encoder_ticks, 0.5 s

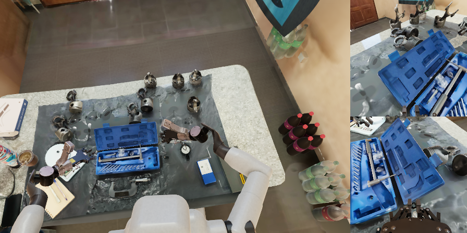R joints 58 37 -78 -81 51 20 25, 508 9 108, 30 76 -58, 93 -36 1, 10. L joints -16 79 43 -77 -59 -1 -42, 455 407 96, 59 -56 -59, -69 -73 0, 18. Camera 43 -41 1264, 45 -3 -89, -10 -99 -2
2706,2468,1158,1127,2628,2271,2333,10,1863,2946,2532,1173,1382,2031,1572,18

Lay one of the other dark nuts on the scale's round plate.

2741,2360,1130,1207,2570,2234,2469,1,1827,2867,2498,1141,1502,2061,1486,19
